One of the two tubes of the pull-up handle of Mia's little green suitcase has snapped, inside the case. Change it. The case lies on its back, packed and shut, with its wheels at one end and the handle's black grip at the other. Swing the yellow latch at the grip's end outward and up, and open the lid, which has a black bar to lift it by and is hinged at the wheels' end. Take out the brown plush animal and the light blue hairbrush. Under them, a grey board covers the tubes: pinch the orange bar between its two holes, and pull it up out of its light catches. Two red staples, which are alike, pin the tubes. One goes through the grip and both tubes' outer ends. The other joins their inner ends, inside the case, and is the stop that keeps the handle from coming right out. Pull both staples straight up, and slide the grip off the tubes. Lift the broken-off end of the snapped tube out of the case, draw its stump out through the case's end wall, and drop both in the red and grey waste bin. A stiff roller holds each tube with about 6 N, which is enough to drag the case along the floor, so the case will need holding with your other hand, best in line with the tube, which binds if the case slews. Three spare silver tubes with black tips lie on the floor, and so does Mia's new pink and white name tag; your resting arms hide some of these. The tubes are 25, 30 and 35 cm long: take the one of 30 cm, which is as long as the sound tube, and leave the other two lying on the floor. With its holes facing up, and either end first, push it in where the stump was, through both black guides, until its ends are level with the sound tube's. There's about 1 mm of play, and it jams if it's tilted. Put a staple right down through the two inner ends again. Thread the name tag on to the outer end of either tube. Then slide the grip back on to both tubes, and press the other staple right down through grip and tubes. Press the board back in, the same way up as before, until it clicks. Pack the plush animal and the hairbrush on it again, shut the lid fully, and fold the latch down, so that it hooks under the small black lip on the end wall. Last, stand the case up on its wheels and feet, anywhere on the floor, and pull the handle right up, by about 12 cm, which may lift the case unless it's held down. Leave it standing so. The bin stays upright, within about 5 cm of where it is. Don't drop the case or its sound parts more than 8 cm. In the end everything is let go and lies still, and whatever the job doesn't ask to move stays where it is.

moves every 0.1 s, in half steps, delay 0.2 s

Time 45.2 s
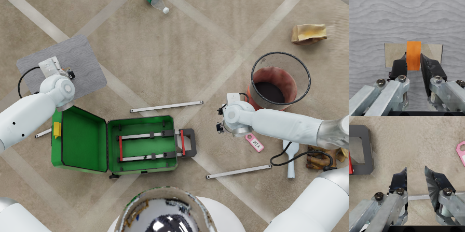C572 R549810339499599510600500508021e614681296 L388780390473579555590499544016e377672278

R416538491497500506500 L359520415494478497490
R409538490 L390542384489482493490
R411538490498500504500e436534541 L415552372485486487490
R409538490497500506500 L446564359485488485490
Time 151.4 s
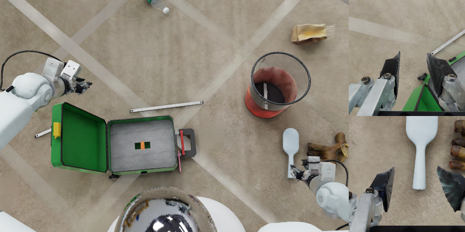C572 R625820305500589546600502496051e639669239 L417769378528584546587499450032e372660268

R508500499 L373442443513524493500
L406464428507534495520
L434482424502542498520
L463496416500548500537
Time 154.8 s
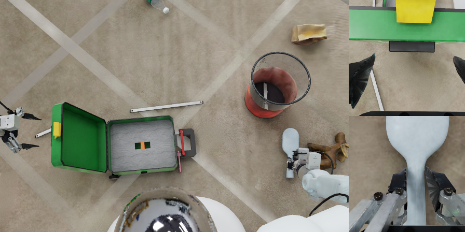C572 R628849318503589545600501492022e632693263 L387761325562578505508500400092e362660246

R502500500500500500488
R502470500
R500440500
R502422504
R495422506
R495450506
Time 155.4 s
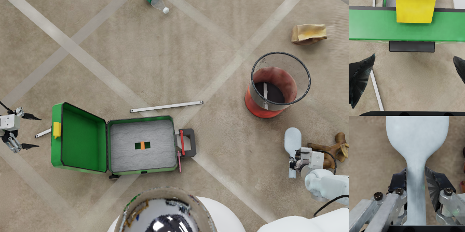C572 R629842317504589545600500492022e634688260 L387761325562578505508500400092e362660246

R495480508
R496498504
R500498504
R502498504
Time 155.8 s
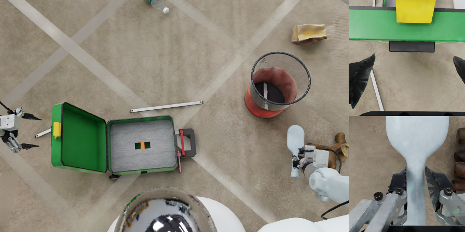C572 R628835317503589545600501492022e637680254 L387761325562578505508500400092e362660246

R502498504
R500498504
R500498504
R502498504
R502498504
R500498504
R500498504
R502498504
R498462504
R494426503
R453422504502484500490
R407440502502466502490
R364460496500454504490
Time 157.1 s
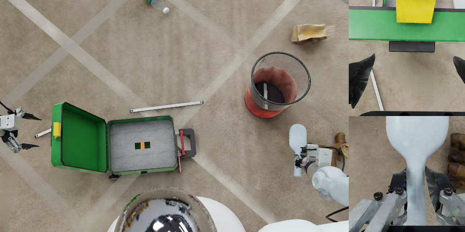C572 R628826317503589545600499495022e638676249 L387761325562578505508500400092e362660246

R352470493500450502490
R342476492502446502490
R342478492502446502490
R342478490500446502490
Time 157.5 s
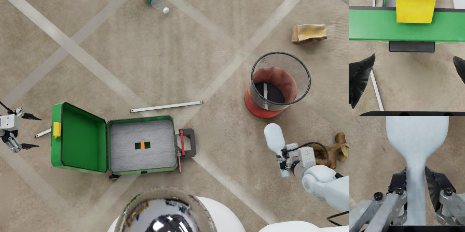C572 R602819315488589543596499527022e638673245 L387761325562578505508500400092e362660246

R340476492500446504490
R340476494500446504490
R342478494500446502490
R342482496502444502490
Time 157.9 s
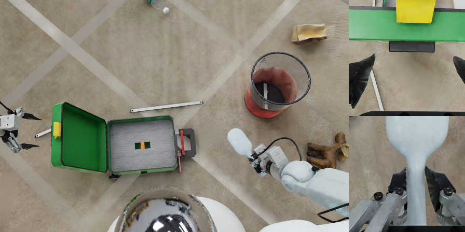C572 R572815313473590535579500562022e637677251 L387761325562578505508500400092e362660246

R342484498502444502490
R339488500500452502490
R331490503502458502490
R329494507502460502490
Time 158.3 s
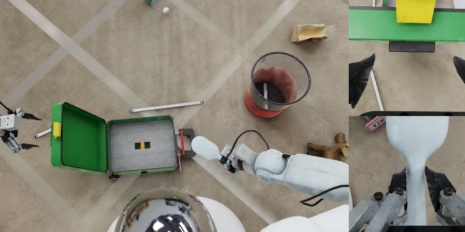C572 R541813311461590522550500587022e632684267 L387761325562578505508500400092e362660246

R331498509502460500490
R334500516502460500490e380530632
R332502513500460500490e360516628
R344506518502462500490
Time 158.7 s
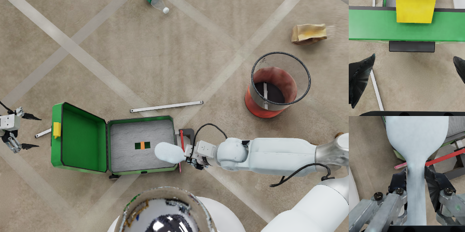C572 R506812311456589510523500597022e615694290 L387761325562578505508500400092e362660246

R350508517502464500490
R390520516502474498490e374498565
R424530519502482498490e397492547
R473550514502492498490
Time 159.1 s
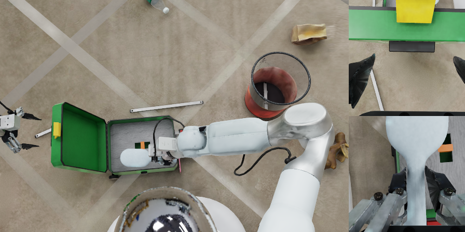C572 R475813312454589498497501600022e589698310 L387761325562578505508500400092e362660246

R491558511
R506566503e470524499
R502566500e468524501
R504564504
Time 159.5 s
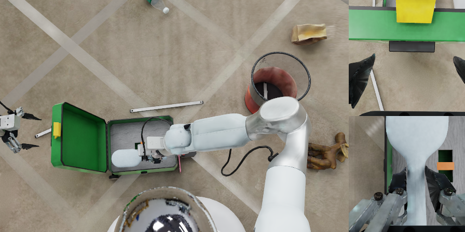C572 R468822313454589496491500600022e576700315 L387761325562578505508500400092e362660246

R504562504
R504546502
R504532500
R502516502
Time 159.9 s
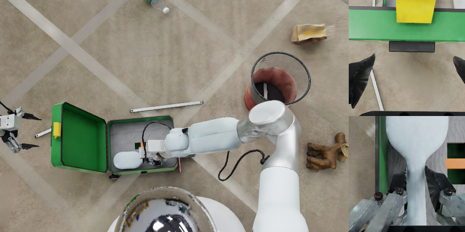C572 R468834314454589496491500600022e571705314 L387761325562578505508500400092e362660246

R500506500
hold
hold
hold
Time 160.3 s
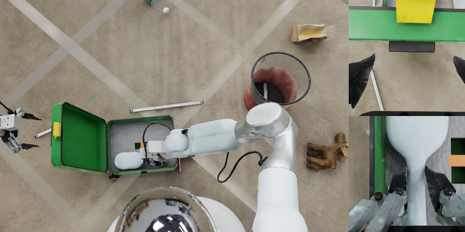C572 R468837314455589496492500600022e570707314 L387761325562578505508500400092e362660246

hold
R500500500500500500525
R500500500500500500525
R500500500500500500521
R500500500500500500508
hold
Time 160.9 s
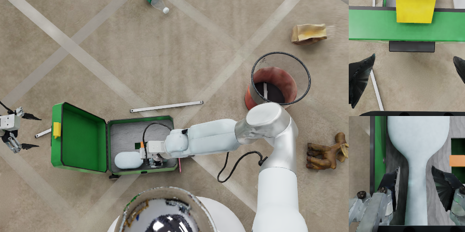C572 R468837314455589496492500600041e570707314 L387761325562578505508500400092e362660246

hold
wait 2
R500472500
R500442500
R498418504
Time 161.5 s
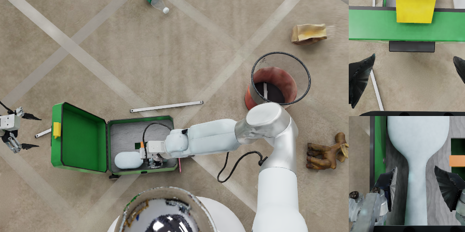C572 R468836313455589496491500600045e570706314 L387761325562578505508500400092e362660246

R498414504
R510402499
R524390500500502500500
R580414499496522500500e588424486
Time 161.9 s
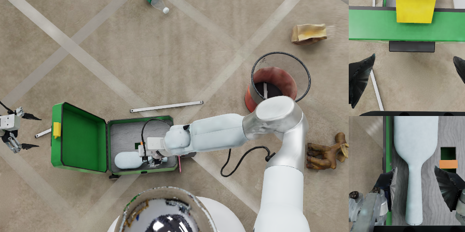C572 R469822313455589496492500600045e576698315 L387761325562578505508500400092e362660246

R629444493494540497500e622436457
R670472483490546495500
R667470478490544497500
R668472485492546497500e631446397
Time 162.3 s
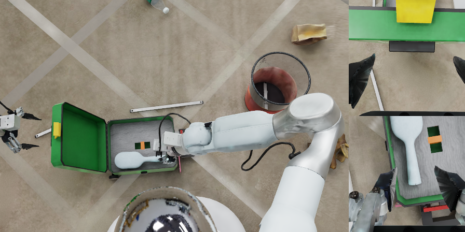C572 R487807314456590502511503599045e595685309 L387761325562578505508500400092e362660246

R666472486492546497500e619442384
R668478487492546497500
R667482491492546497500
R667490491492544497500
